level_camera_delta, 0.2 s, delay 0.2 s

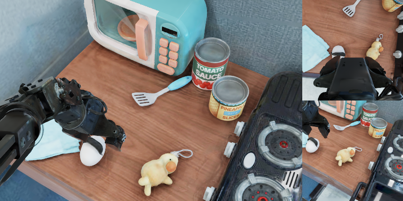R -76 489 293, 27 94 23, 92 -17 -36, 51. Camera 590, 0 80 59, 100 0 0

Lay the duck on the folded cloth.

R524512492496523514500
